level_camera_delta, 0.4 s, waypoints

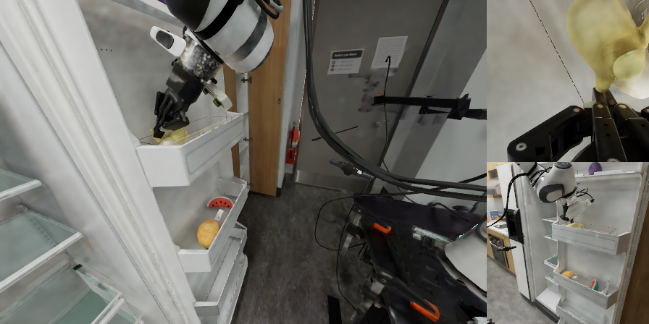R -218 103 381, -64 77 -6, 59 44 -68, 4. Camera 521, -1 45 89, 100 3 0

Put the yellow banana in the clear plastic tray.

R500500500500500500526
